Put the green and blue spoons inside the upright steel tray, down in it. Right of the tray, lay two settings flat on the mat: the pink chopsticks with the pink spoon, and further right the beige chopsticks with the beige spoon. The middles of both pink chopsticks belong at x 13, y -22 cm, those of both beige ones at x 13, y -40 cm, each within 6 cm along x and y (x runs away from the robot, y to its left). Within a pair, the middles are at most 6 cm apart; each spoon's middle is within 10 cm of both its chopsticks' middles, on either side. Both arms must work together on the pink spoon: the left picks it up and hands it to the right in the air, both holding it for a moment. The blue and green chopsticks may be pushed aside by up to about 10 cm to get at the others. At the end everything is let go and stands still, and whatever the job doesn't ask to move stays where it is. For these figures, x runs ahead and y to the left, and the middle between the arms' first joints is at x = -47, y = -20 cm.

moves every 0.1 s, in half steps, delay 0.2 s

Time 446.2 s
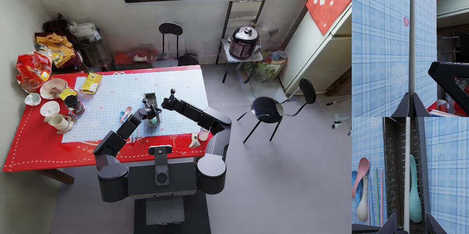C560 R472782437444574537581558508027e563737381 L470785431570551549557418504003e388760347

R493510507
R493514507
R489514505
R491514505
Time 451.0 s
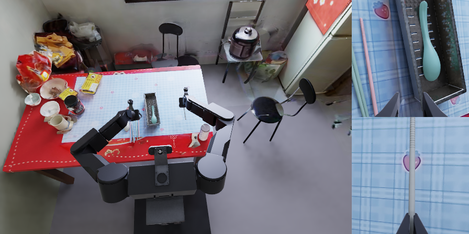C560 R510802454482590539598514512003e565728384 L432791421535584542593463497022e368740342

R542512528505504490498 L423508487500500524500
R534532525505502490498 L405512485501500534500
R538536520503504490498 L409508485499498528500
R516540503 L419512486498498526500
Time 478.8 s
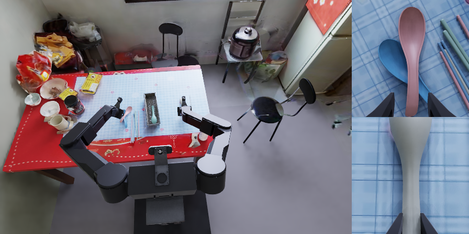C560 R509813445495587550600500510016e564744378 L397799430516591538593499462031e363724344

hold
hold
R500502498500500500514 L505512507
R500500500500500500512 L511526513
R500500498500500500507 L513536515
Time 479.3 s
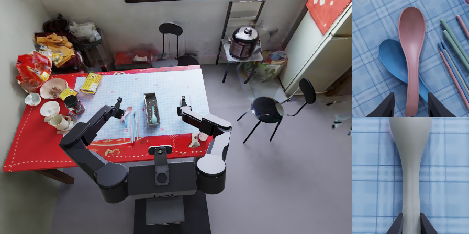C560 R509813445495587550600500509018e564744378 L397799430516591539593499462031e364724345

R498500500 L507538515
L495536512
L493532509
R500470500 L490526503
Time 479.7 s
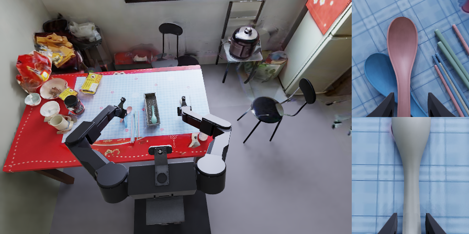C560 R509814445495587550600500509026e564744378 L401804434518590539592499461031e368727348

R500440498 L490522501
R494414503 L490518499
R495420516508496501500 L490516497
R499438510506484499518 L492516497
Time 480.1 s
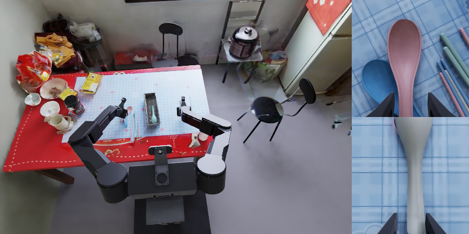C560 R508810443495588547600501508026e565742378 L401807436518590540593498462031e370729350

R496454496500472498519 L492518499
R502452498502466496510 L494520499
R503450506504464496500 L494520497
R502462500502462496500 L492520495
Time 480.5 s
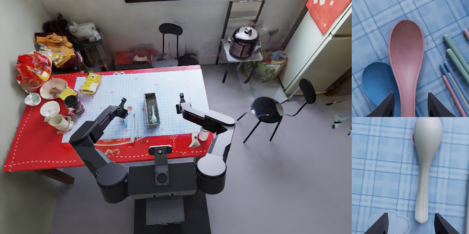C560 R506801443488588546598502522043e569736379 L401808436518590540593498462031e371730351

R502468498503462494500 L490516497
R504466498503464494500 L492514497
R504464502502464496500 L492514497
R506464503502464496500 L492512495
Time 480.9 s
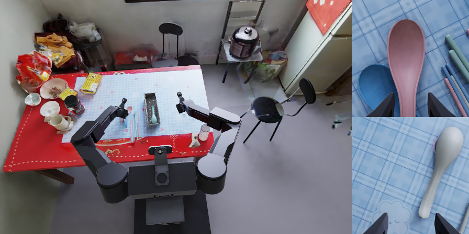C560 R503795441474588539586502552044e574728379 L401810437518590540593498462031e372731352

R512468505503466494500 L491510493
R515470507503466494500 L491510493498500504495
R517470512505466492500 L492508495498500504495
R517470512505468492500 L492506495498500502492
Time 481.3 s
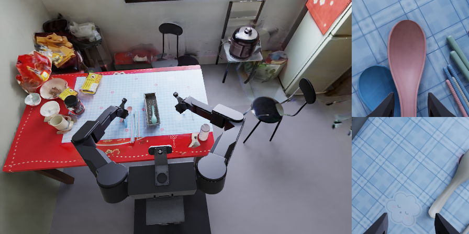C560 R500790437464588530568503573044e576723380 L401811437518590540593499462030e372731352

R513470509503468494500 L496504498500500502492
R513472511503468494500 L496504496500500502492
R511472513503468494500 L498504496500500500492
R511472513503468494500 L498504496498500500492
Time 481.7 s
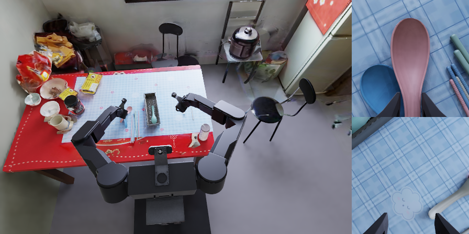C560 R499786435458589519545502589044e576718381 L400811437517590540593499462020e372731352

R503470512505466494500 L498504496498500500495
R499470510505464494500 L498502496500500500506
R503470510503466494500 L498502496
R506478517503484494500 L498504496
